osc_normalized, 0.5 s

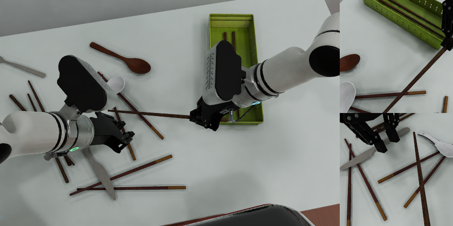R 361 -83 106, 15 47 -87, 95 -32 -1, 6. L 356 67 129, 22 -45 -87, -89 -46 1, 22. Camera 110 33 781, 37 -9 -92, -24 -97 0

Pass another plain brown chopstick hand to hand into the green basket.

[0.095, -0.168, -0.032, -0.006, -0.005, -0.528, 1.00, 0.120, 0.215, -0.101, 0.006, -0.001, 0.565, 0.31]
